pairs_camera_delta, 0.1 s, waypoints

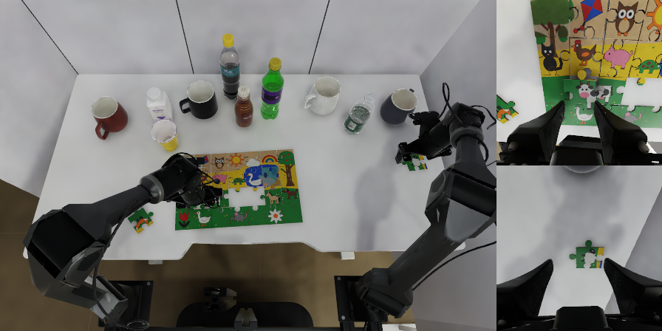R 488 -25 898, -2 38 93, 99 -13 7, 88. L -138 104 846, 0 40 91, 100 -8 4, 49. Camera 850, 0 -40 -92

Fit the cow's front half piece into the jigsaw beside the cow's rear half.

R: position x=+11 y=+5 z=+6 rotation rx=-0.8 ry=+0.4 rz=-0.1 grip=-1 | L: position x=+5 y=+5 z=+8 rotation rx=-0.1 ry=-0.3 rz=+0.6 grip=-6
